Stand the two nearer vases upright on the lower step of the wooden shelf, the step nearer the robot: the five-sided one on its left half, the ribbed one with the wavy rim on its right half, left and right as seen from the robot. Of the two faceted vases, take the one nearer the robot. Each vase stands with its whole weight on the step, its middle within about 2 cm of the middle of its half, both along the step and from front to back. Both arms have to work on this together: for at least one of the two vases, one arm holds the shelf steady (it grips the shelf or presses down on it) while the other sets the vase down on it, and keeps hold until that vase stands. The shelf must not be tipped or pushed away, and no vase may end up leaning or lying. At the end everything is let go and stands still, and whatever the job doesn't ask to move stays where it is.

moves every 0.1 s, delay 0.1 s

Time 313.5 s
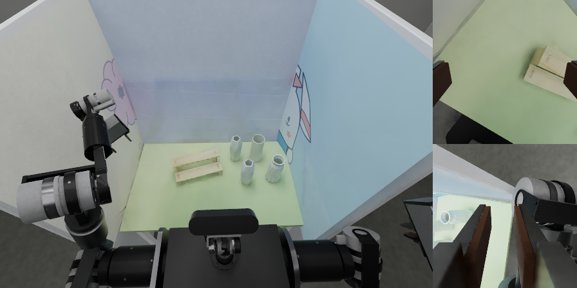C551 R608621290532586539517535408013e582624211 L393674396500596528575481564074e435595303

R487483518494496485495e501482516
R489484519493496485493e506479516
R489484520492495485495
R491485519491496486500
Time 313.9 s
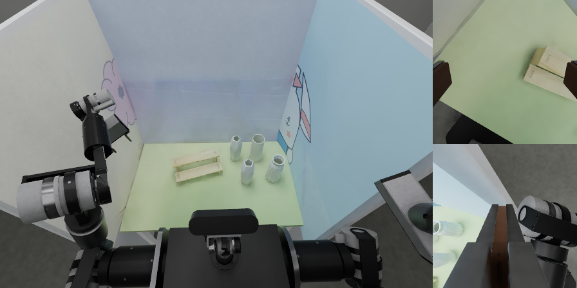C551 R603613297550580534530521407000e581616219 L393674396500596528575481564074e435595303

R493487518491497487500e502481521
R494490514494497490500e509482516
R496492511495497493500
R498496506497499497500
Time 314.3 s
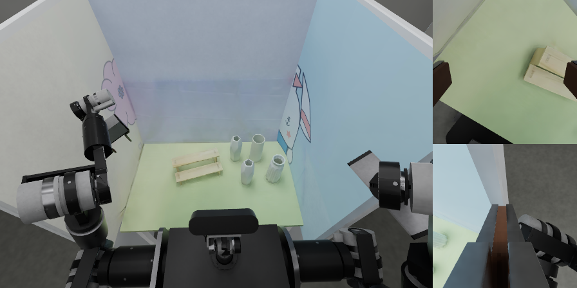C551 R600608304561574529536506407000e580610226 L393674396500596528575481564074e435595303

hold
hold
hold
L502502502500501500500e500500501
L507506508501505501500e499501503
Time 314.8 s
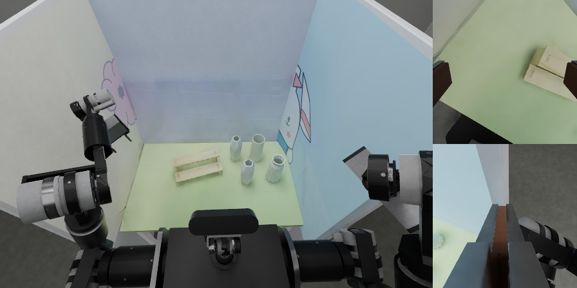C551 R599607305563573528538503407000e579609228 L393674396500596528575481563074e435596303

L514513515502510502500e499502507
L522520521502514502500e498503511
L531526526502518502500e497503515
L539532530503521502500e496504518
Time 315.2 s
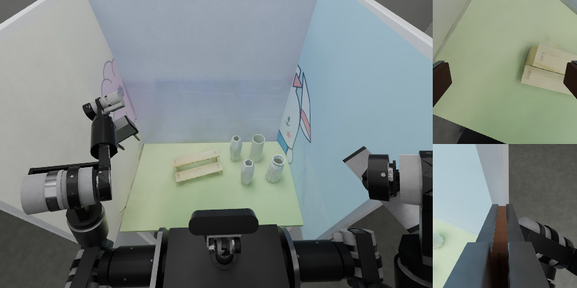C551 R599607305563573528538503407000e579609228 L400681404503595531586482548074e435596307

L547537531504524501500e496506520
L555541528505526501500e496507521
L563544526507527501500e495507522
L570545519507528499500e494509524
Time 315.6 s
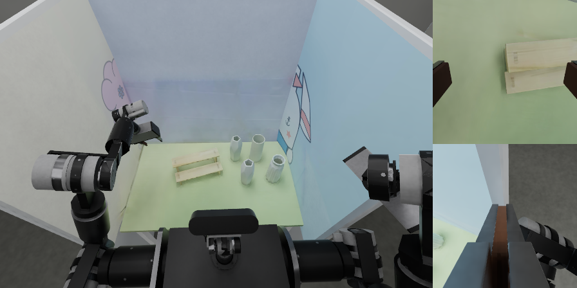C551 R599607305563573528538503407000e579609228 L422697418513592536598482511074e433599315

L575545513507528498500e493510526
L580543508509527498500e492511527
L582540499509526497500e492513527
L581535492510525495500e491514527
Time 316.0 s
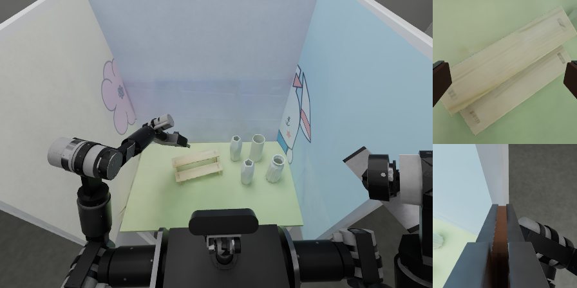C551 R599607305563573528538503407000e579609228 L456716425531586540593482467074e429603326

L579530486510522495500e490515527
L577524481511519495500e490516527
L571517477511517494500e490516526
L564511474509515495500e490517525
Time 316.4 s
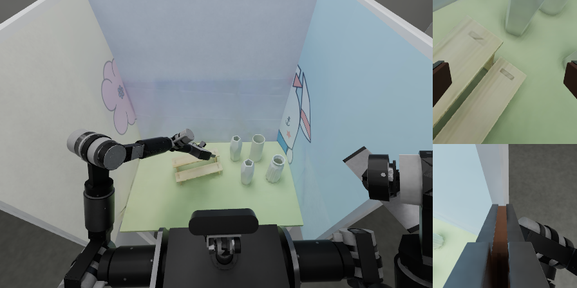C551 R599607305563573528538503407000e579609228 L487726421548577541577485438074e425609336

L558506473509513495500e490518524
L551501474509510495500e490518523
L542498475508507497500e490518521
L537495475507507497500e492517518
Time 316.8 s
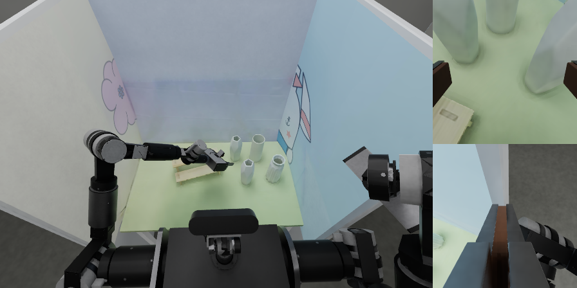C551 R599607305563573528538503407000e579609228 L515729410562566542562492422074e420617347

L529494478505505498500e492516517
L523493481505504499500e492515515
L517494485504503499500e494513512
L512495488503502499500e495510509
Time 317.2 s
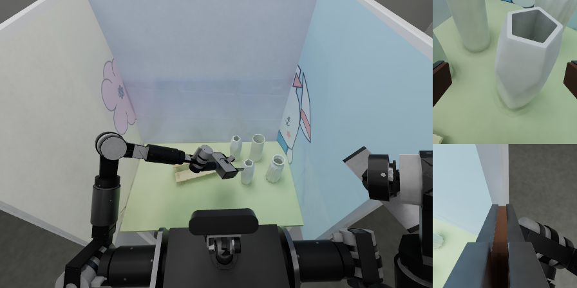C551 R599607305563573528538503407000e579609228 L527726401566561544556498417074e416624354

L508496491e496508507
L505498495501501500500e498504504
L502499498e499502501
hold
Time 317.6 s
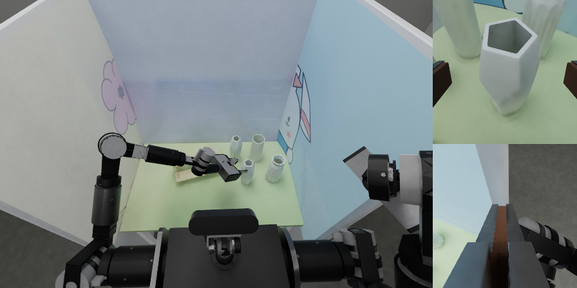C551 R599607305563573528538503407000e579609228 L530724398568559544555500416074e415627357

hold
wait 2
L504504503
L507508505
L506508503
